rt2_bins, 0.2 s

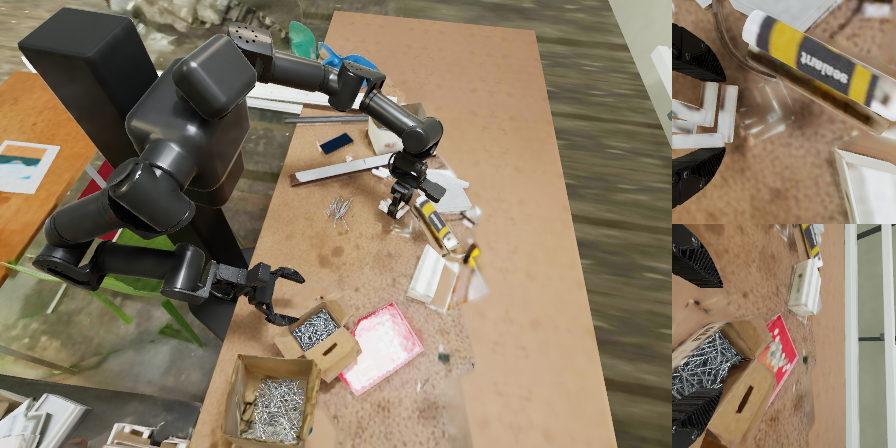R 275 -216 140, 82 14 -55, 15 -99 -3, 105. L 491 216 77, 0 0 -100, -40 -91 0, 74. Camera 448 -538 1126, -13 52 -85, 97 24 0

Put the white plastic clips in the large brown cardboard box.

0 128 128 128 128 128 128 0 125 119 129 129 128 137 175
